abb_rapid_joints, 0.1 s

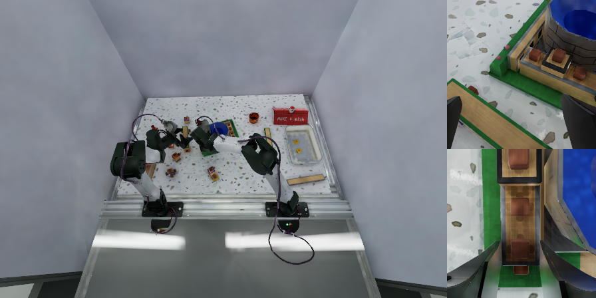R joints 56 126 93 -20 28 28, 351 98 44, 69 19 -70, 28 -96 1, 31. L joints 5 99 30 56 47 10, 393 216 95, 72 -68 -13, -68 -73 0, 86. Camera -208 -47 932, 51 5 -86, 1 -100 -5
T_ROB_R: MoveAbsJ [55.7,125.7,93.1,-19.6,27.9,28.4], vmax, fine, tool0;
T_ROB_R: g_MoveTo 31.4;
T_ROB_L: MoveAbsJ [4.8,99.2,29.9,55.7,47.4,9.8], vmax, fine, tool0;
T_ROB_L: g_MoveTo 85.8;

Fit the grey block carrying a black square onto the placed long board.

T_ROB_R: MoveAbsJ [54.2,126.7,92.8,-11.7,31.2,27.8], vmax, fine, tool0;
T_ROB_R: g_MoveTo 0.0;
